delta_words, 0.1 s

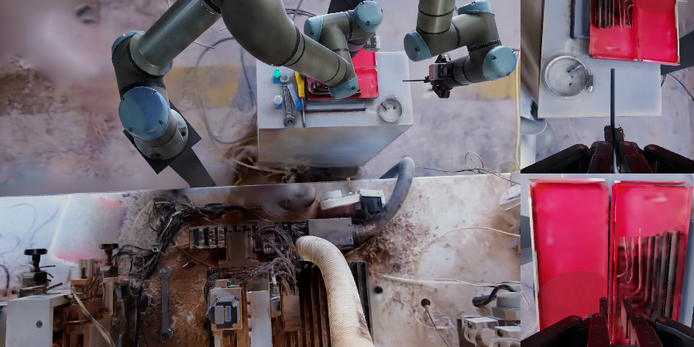R 244 1391 588, -10 100 -1, 3 -1 -100, 18. L 518 1326 511, -18 96 23, -3 -24 97, 5. Camera 1658, 0 99 16, 100 0 0

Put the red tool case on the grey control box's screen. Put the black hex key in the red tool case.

R right 1 up 6 tipaway 0 open 1 L right 0 tipaway 0 close 5
